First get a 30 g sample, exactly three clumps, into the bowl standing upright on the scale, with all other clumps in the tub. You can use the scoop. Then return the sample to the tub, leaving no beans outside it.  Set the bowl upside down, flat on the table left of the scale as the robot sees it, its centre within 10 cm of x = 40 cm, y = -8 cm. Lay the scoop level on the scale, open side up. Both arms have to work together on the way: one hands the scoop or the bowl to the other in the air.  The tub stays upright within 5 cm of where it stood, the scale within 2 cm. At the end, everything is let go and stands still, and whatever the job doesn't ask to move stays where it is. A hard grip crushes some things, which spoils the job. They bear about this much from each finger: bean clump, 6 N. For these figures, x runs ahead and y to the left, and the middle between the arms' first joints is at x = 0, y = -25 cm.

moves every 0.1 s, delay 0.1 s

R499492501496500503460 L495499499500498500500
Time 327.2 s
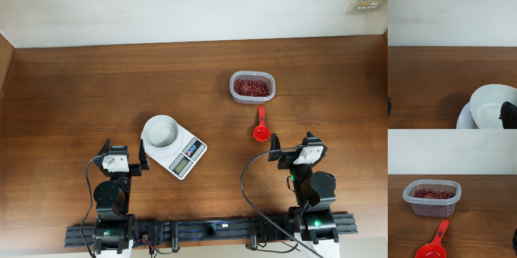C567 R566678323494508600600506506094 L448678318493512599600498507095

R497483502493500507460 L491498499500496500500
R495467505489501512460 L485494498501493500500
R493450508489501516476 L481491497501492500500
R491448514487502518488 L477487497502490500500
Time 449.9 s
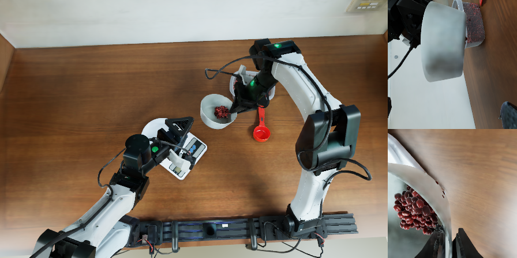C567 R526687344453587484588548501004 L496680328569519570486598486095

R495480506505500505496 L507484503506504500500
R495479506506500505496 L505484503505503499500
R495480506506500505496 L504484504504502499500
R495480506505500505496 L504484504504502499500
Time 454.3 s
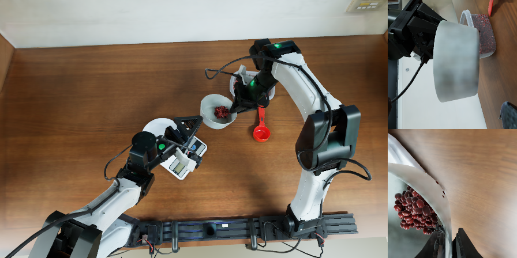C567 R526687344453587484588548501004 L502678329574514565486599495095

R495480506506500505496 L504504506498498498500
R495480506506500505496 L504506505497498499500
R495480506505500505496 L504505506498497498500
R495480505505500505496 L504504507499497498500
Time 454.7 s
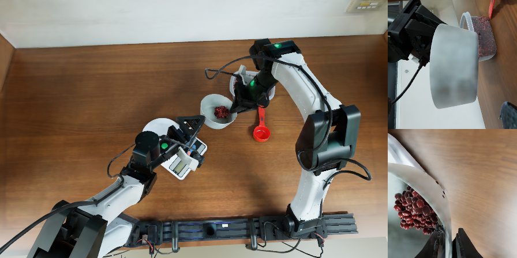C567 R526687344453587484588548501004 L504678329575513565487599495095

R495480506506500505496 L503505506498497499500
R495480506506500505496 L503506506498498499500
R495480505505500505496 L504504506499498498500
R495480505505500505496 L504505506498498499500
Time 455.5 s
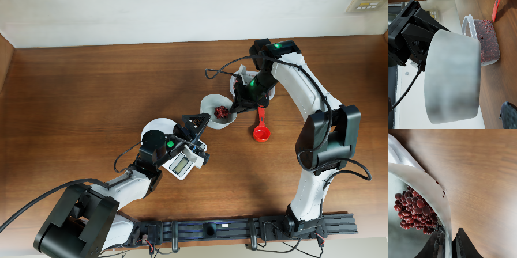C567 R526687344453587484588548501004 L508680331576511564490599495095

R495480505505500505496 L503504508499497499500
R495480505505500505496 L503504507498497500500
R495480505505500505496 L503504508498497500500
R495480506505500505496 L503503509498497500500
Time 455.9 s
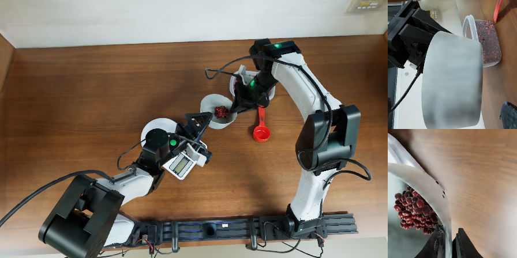C567 R526687344453587484588548501004 L510680333576511565490599495095

R495480506506500505496 L503505508498497500500
R495480506506500505496 L503505507
R495480506505500505496 L503504507
R495480505505500505496 L501504507
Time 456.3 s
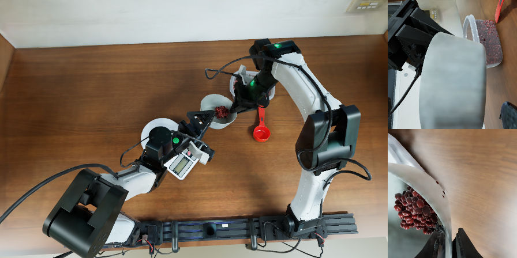C567 R526687344453587484588548501004 L511681334575511565490599495095

R495480506505500505496 L500503505
R495480506506500505496 L499503504
R495480506506500505496 L498503503
R495480506505500505496 L498502503
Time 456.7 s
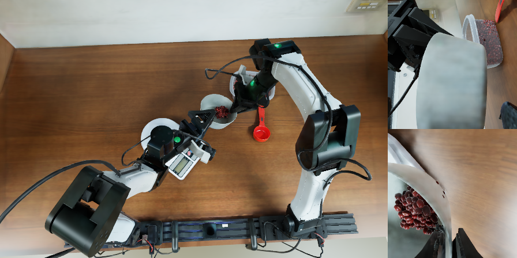C567 R526687344453587484588548501004 L512681335575511565490599495095

R495479505505500505496 L498502503
R495480506506500505496 L498502503
R495480506506500505496 L498502503
R495480505505500505496 L498502503
R495480505505500505496 L498502503
R495480506505500505496 L499502502
R495480506505500505496 L500502501
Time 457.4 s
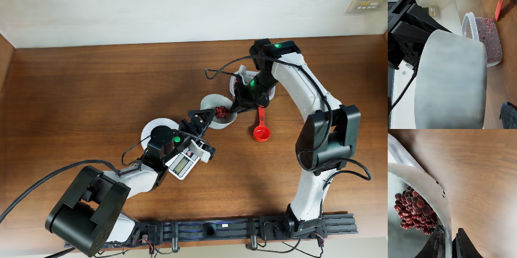C567 R526687344453587484588548501004 L512681336574511566490599494095

R495480506506500505496 L500501501
R495480506506500505496
R495480506505500505496
R495480505505500505496
R495480506506500505496
R495480506506500505496
R495480505505500505496
R495480505505500505496
R495480505505500505496
R495480506505500505496
R495480506506500505496
R495480506506500505496
R495480505505500505496
R495480505505500505496 L500500500500500500460
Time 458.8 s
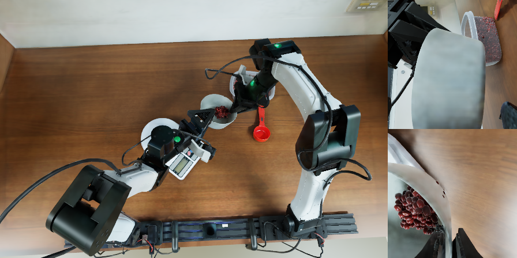C567 R526687344453587484588548501004 L512681336574512566490599493095

R495480506505500505496 L500500500500500500460
R495480506506500505496 L500500500500500500470
R495480506506500505496 L500499500500501500488
R495481505505500505496 L500497500501501500493
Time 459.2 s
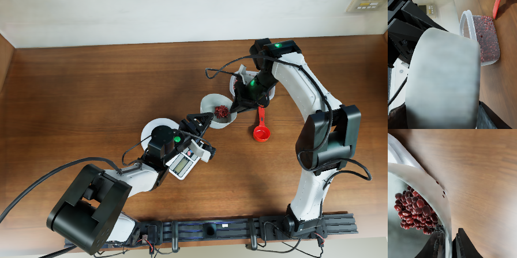C567 R526687344453587484588548500004 L511682336573512567490599493051

R495481504505500505496 L500497500501501500494
R495481504505500505496 L500497500501501500494
R495481504505500505496 L500497500501501500504
R495481504505500505496 L500497500
R495481504505500505496 L500497500
R495481504505500505496 L500497500
R495482504504500504496 L500498500
R495484503504500504496
R495488502503499504496 L499503497
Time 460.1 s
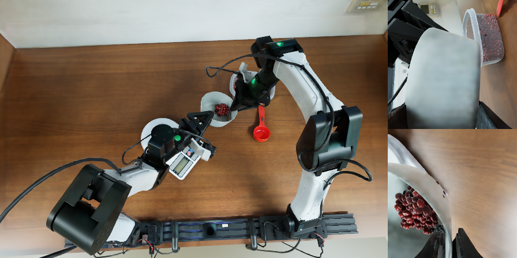C567 R526685345452587486587549501004 L512681337573511567490599495051

R495490500502499504496 L499504496
R495490500502500504496 L499504496
R495490501502499504496 L499504496
R495490500502499504496 L499505496
R495490501502499504496 L500505496
R495491501502500504496 L500505496
R495491501502500504496 L499505496
R495491500501499504496 L499505496
R495491500501499504496 L499505496
R495491501502500504496 L499505496
R495491500502500504496 L500506496
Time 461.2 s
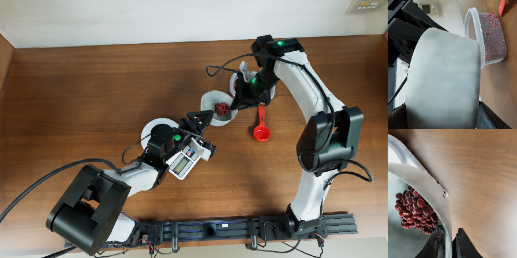C567 R526685345452587487587549502004 L512680337573510567490599496051

R495491500501500504496 L500506495
R495492499501500504496 L500506496
R495492500501500504496 L499506496
R495492499501500504496 L499506496
R495492499501500504496 L500506496
R495492499501500503496 L500506495
R495492499501500503496 L499506496
R495492499501500503522 L499506496495500498500
R495492499501500504522 L499506496493499497500
R499489500503500503515 L499506496490497495500
R505491502504499501500 L499504497488495493500
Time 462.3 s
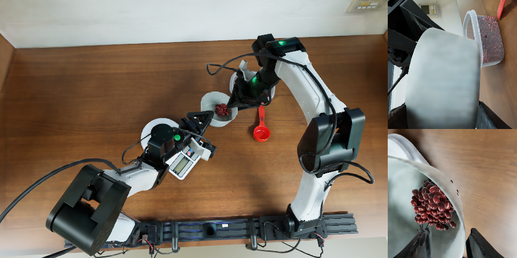C567 R524682345449585487585552502024 L512680337574511567492599492051

R515482504508500502500 L499504498487494492500
R523473506512501502500 L499504498487494492500
R523475505511501501500 L498503499490494494500
R530484502510502496500 L497500500492494494500
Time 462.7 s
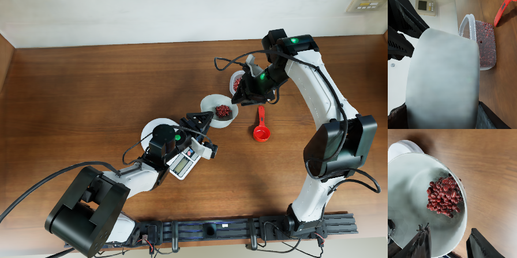C567 R528675346445583496583555506025 L512682336573514567500598479051

R538494501507504491500 L497497500493494494500
R546499499506506487500 L497497500492494493500
R552506497504508483500 L499496501492494493500
R555512494502508481500 L500496502492494493500
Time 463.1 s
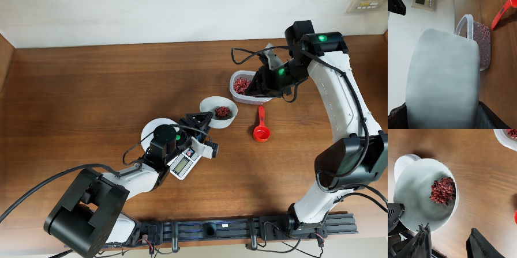C567 R537666348446583510584554509025 L512683336571516568506595471051

R557516494500509480500 L502494503493493493500
R544518496498506483500 L501491503496494494500
R544518495497506483500 L510488508496494494500
R547518494497507482500 L518486513496494493500
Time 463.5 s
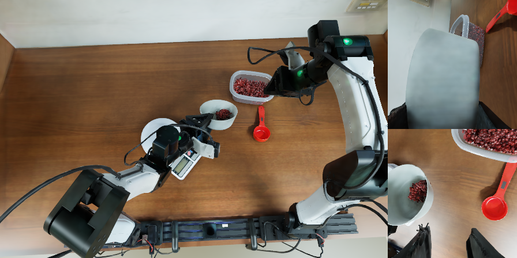C567 R550664348456588519590544505025 L513684335570520569512592462051

R556516492498509481500 L525484516496494493500
R544516492497507484500 L516493514496494495500
R544519492497506484521 L519497515494493496500
R547523491497507483521 L527496518494493496500
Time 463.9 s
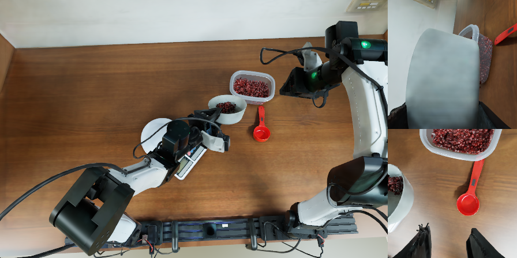C567 R562664348467591525594534500030 L520680338570519569518589458051

R555524490497508482510 L537492521493493494500
R546521490497507484500 L527492518495493495500
R544522490498506484500 L526494518495492495500
R546524488500507484500 L529495520494492495500
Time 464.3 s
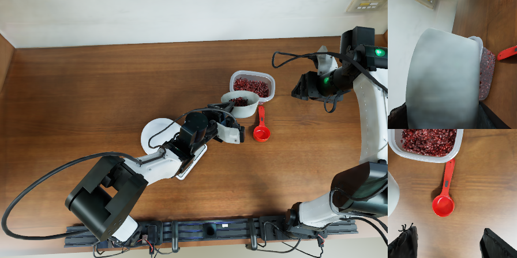C567 R573666347478592531597525495045 L531679343569520570523585453051

R552525486501508483500 L537494522493492494500
R543523486498507486500 L527494518495493495500
R538522486497506487500 L527493518495493495500
R538523487497506488500 L530494519494493495500
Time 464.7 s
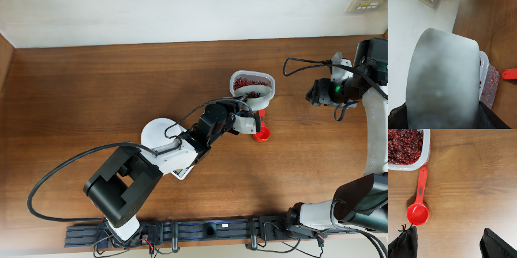C567 R585668346489591540598516490045 L541678348567522571528580448051

R540524486498507487500 L536493520493493494500
R531522488496506490500 L534495520491492490500
R520520489494504492500 L531496520488491487500
R514518491493503494500 L519502518485489485500
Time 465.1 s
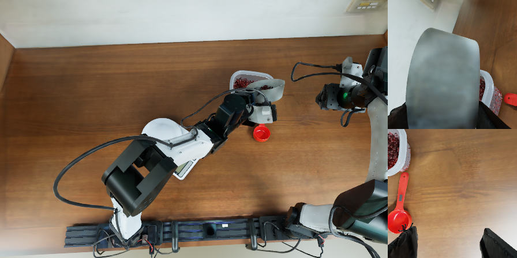C567 R593670345497589545599510487045 L553676355566524571537572441051

R512518492493503495500 L510505515483489483500
R512517492493503495500 L504506513482489481500
R512517492493504495500 L502506513482490481500
R512517492493504495500 L500505515481490480500
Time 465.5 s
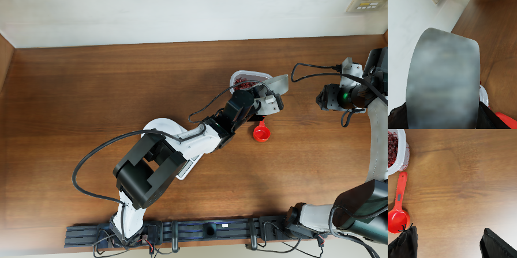C567 R593670345497589545599510488045 L556678358564526572551556434051

R512517492493504495500 L499503516481490479500
R512517492493504495500 L497501517481489479500
R512517492493504495500 L495501518481489479500
R512517492493504495500 L495501517482490479500
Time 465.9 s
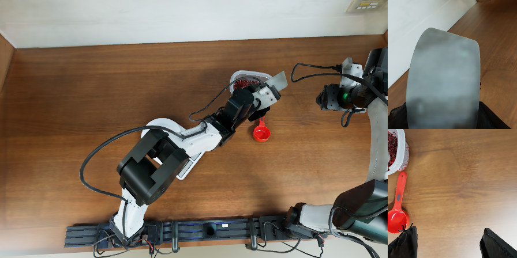C567 R593670345497589545599509488045 L555679361563528573567528431051

R512517492493504495500 L495501517482491479500
R511517492493504496500 L495501517482491479500
R510514494494503496500 L495500517482491478500
R508510496496503497500 L494498516483491479500
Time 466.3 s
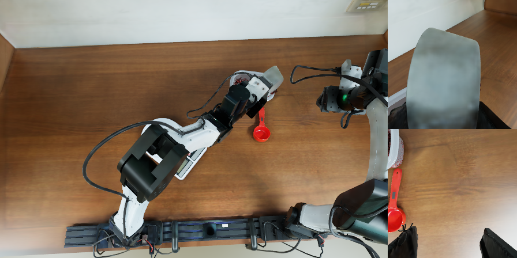C567 R594672344499590543599507486045 L554680364562529573575505434051

R507510497496502498500 L494499514484492481500
R506510497496502498500 L495498513487493484500
R506509498497502498500 L496499513488494485500
R506509498497502498500 L495500513488494486500
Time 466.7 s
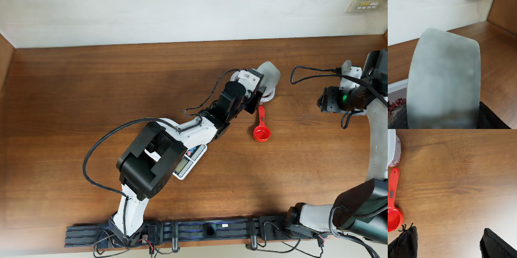C567 R594672343500590543599506486045 L551680367563529572578481440051

R506509498497502498500 L496501512490494488500
R506508498497502498500 L497502510492495491500
R506508498497502498500 L498502509494496493500
R506508497497502498500 L498502508497497495500
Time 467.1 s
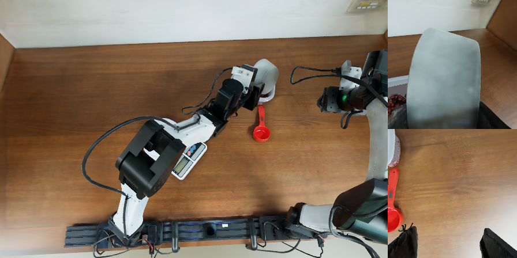C567 R594672344500590543599506486045 L550679369563529572577466446051

R506508497497502498500 L498502508499497497500
R506508498497502499500 L498503508
R506508498497502498500 L499503507
R505507498497502498500 L499503507
